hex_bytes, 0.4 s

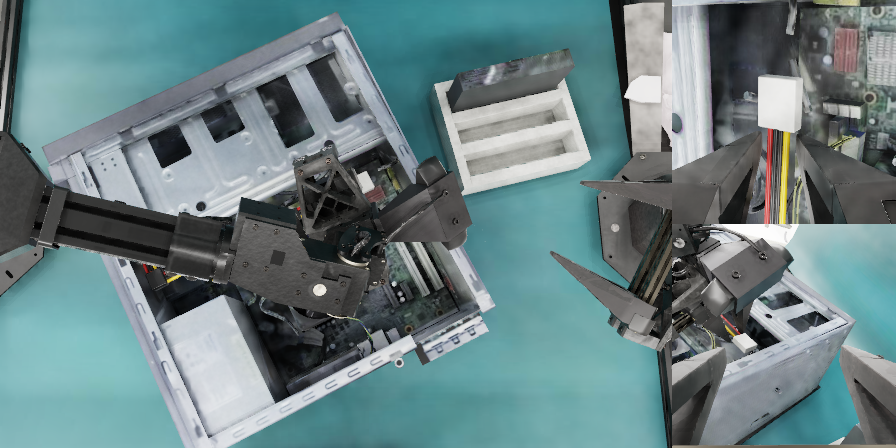R 228 516 96, -92 6 39, 34 -34 87, 63. L 15 659 156, 2 84 55, 40 50 -77, 14. Camera 795, 1 98 18, 100 -1 0

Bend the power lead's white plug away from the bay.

8008008008008008000008077F77F67FD804809ECF
